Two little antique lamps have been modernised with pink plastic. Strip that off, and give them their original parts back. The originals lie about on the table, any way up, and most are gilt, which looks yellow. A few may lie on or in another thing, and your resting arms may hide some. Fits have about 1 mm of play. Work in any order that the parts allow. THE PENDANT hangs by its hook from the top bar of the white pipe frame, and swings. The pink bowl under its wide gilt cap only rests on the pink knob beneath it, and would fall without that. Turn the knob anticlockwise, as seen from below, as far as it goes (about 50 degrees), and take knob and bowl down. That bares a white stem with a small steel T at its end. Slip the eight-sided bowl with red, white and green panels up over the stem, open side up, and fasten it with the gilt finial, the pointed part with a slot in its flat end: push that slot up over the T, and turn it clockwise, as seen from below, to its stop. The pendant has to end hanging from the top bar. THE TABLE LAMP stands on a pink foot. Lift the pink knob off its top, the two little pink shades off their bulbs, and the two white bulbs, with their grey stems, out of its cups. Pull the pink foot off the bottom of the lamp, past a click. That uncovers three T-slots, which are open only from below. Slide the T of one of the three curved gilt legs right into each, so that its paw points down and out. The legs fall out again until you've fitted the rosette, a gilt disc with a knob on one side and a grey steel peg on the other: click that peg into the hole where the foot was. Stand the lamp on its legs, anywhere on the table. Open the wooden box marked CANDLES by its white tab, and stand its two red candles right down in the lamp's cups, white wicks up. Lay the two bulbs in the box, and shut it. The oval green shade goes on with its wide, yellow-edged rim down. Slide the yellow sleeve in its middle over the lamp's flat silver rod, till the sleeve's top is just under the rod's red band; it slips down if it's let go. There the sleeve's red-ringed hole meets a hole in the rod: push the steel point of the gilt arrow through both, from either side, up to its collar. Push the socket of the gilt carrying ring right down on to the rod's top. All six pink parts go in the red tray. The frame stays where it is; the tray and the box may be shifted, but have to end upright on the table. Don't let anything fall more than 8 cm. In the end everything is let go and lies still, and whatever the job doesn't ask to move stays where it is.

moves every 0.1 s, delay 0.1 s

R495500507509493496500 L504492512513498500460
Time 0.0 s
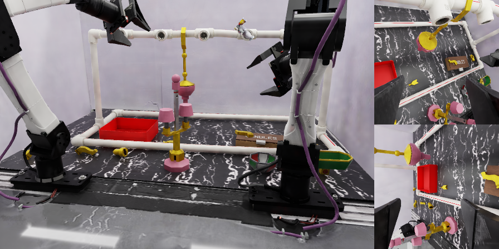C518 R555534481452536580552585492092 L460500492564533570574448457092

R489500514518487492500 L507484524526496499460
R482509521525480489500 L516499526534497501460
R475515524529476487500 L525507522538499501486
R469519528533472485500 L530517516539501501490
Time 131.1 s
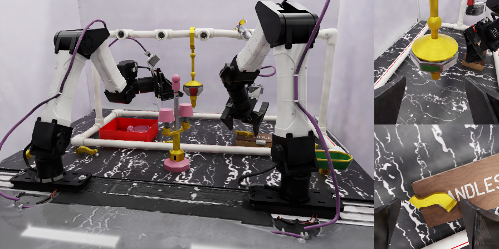C518 R551583491535576554583501444092 L494549515598490517517499401089

R501502500
hold
hold
R500500501500500499465
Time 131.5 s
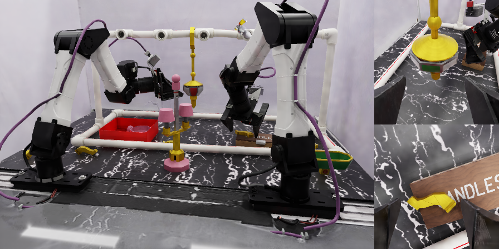C518 R551584490536577553583500444092 L494549515598490517517499401089

R500500501500500499465
R500500501500500499475
R500500501500500499487
R500500500500500499487
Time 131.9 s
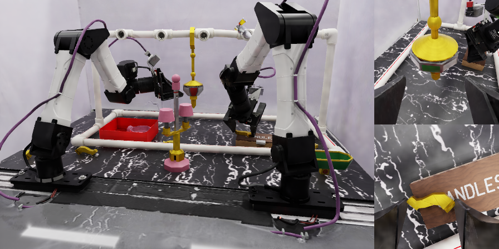C518 R551584490536577553583500444071 L494549515598490517517499401089

R500500500500500500487
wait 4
R500488504502499499490 L498508497491499503460
R500476507503498498490 L496517495482497505460
R490468511508493498490 L493525489472495508460
R481464512512488497490 L491529483465494509479
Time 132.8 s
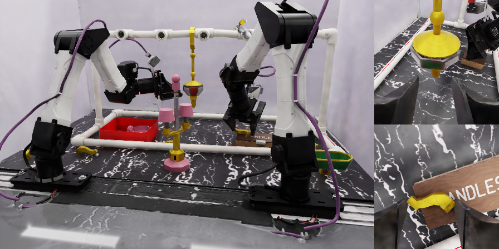C518 R551583491536576554583501444071 L494551516598492518518496402051

R463463509517479498490 L490528472458493511484
R448460510522472499490 L491527466454493511493
R432464504525462503490 L491528458449492513500
R422467502526456508490 L491530452446491514500
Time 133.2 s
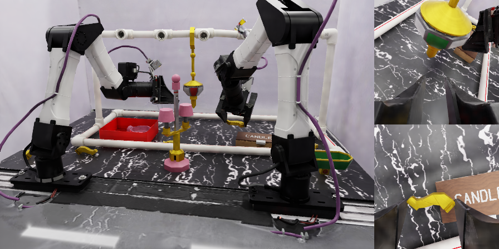C518 R541575494526568569592505461071 L490559512596510527529463412031

R421474499526451512490 L493530446445492515500
R421476497526448514490 L494529443445492515500
R424478494527447515490 L495526446448492514500
R425477490528446516490 L495522451451492513500
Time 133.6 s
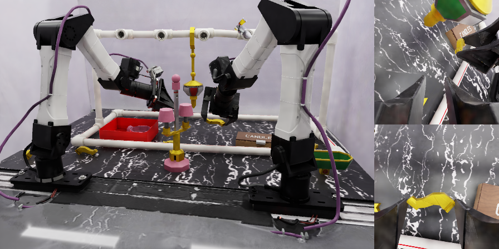C518 R522574492488556582599517502071 L488565502590534527543432440030

R430482487527448515490 L501515461461494510500
R435491484524451514490 L507506471471497507500
R446499483520458511490 L509505478481499504500
R454500483517464510490 L508510480486501503500
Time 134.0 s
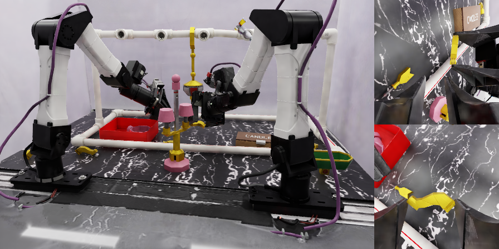C518 R505575490448538576585525546071 L487571493584551518554421470030

R465497487514472508490 L505512483489501502500
R474496489512479507490 L503511485491502501500
R483492492510485505490 L503507487494502501500
R489487494508490504490 L503504487495502500500
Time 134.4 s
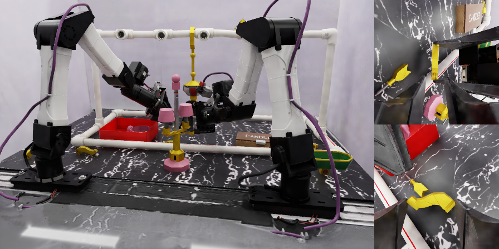C518 R497581487430531564571526565071 L488573492583553516556420477030

R492484495507492503490 L503504488496503500500
R494484496507494503490 L503503487496503500500
R495485497506495503490 L503503488496503500500
R495486497506495503490 L502503490497502500500
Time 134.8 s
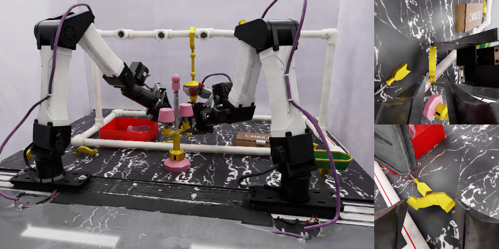C518 R496581486427529562568525569071 L489573491583554515556420477030

R496488497505496502490 L501502492497502499500
R498491498504498502490 L500502495
R500494498 L499502495
R501497498 L499502497
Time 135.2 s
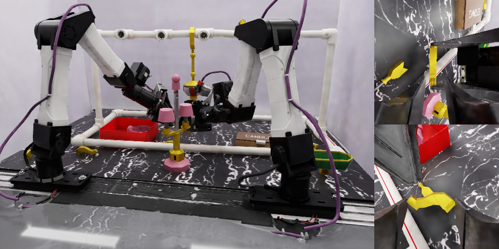C518 R494578486424525560565524572071 L489573489583554513555420478030

R502499498 L499502498
R502499499
R501498500
hold
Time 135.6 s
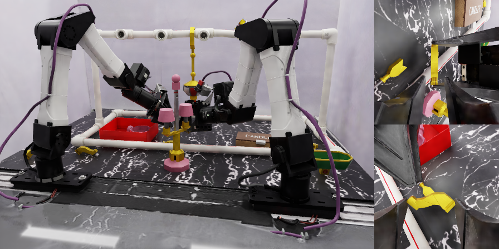C518 R494578485424524560565523573071 L489574488584554511555419479030

hold
R501502500
R501502500 L500500502
R501502500
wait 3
L500499501
hold
hold
L505502501501501501500
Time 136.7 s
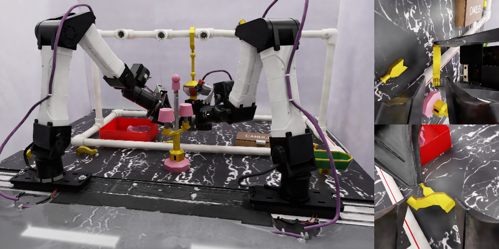C518 R494577485424523560565523573071 L489574488584554511555419479030

L510506501501502502500
L510506501
L513505502502503502500
L515500505504503501500
